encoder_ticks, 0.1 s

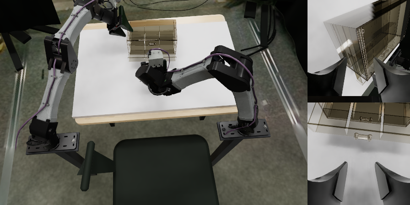R joints 67 115 63 8 53 38, 294 -38 50, 91 7 -42, 7 -100 -1, 56. L joints -21 156 154 -55 40 -25, 503 73 97, 16 -75 -65, -22 -67 71, 55. Camera -303 -6 921, 45 -2 -89, -7 -100 -1
2805,3359,2769,2136,2655,2486,56,1804,3823,3796,1426,2499,1764,55

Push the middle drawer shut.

2796,3399,2804,2162,2759,2478,55,1800,3842,3791,1389,2471,1778,54
